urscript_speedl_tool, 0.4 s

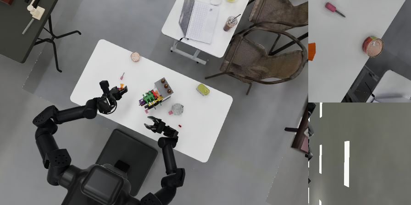R -37 1087 -14, -70 -63 34, 44 0 90, 39. L -223 1185 217, 34 70 63, 91 -40 -4, 77. Camera 1383, 0 100 10, 100 0 0

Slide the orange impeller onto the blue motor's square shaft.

speedl(in_tool([0.001, 0.001, 0.001, 0.00, 0.00, -0.01]), a=5) # right
rq_move(162) # right
speedl(in_tool([-0.039, 0.084, -0.075, -0.23, -0.07, -0.04]), a=5) # left
rq_move(97) # left
